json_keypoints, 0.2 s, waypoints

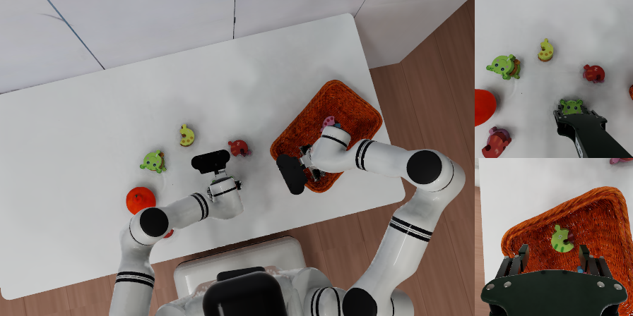R 307 -248 138, 0 -1 -100, 98 21 0, 62. L 307 -14 17, 13 0 -99, -1 -100 0, 61. Camera 198 -24 1417, 13 -3 -99, -22 -97 0
{"right": {"points": [306.7, -246.7, 257.9, 267.3, -256.3, 137.8, 347.4, -239.5, 138.0]}, "left": {"points": [291.3, -14.3, 135.7, 306.6, -54.5, 16.5, 307.2, 26.9, 16.9]}}

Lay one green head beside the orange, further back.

{"right": {"points": [306.8, -246.8, 257.9, 266.6, -256.5, 137.8, 348.1, -239.5, 138.0]}, "left": {"points": [290.2, -15.2, 135.8, 304.9, -43.5, 16.5, 304.8, 14.6, 16.9]}}
